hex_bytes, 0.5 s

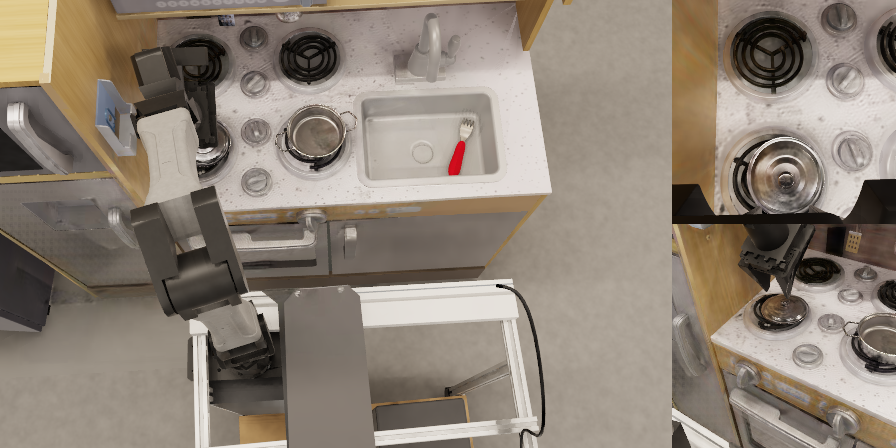R -229 1050 476, -1 88 47, 100 -1 4, 41. Camera 1128, 0 95 30, 100 0 0

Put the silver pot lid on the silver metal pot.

80180797E8008008006B5
